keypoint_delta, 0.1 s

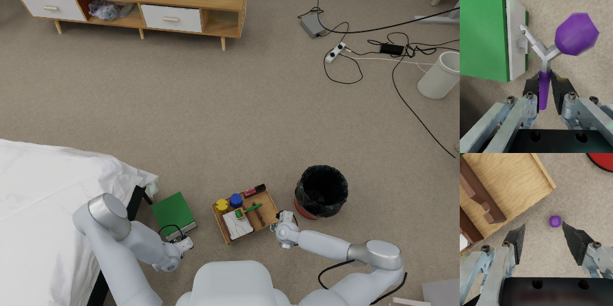R 229 1414 364, 3 95 32, 98 4 -21, 51. L -264 1368 262, -4 95 31, 51 29 -81, 17. Camera 1562, -1 87 50, 100 1 0

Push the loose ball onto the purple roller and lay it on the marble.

R516529486497502498507499505 L509493497498493524518501497
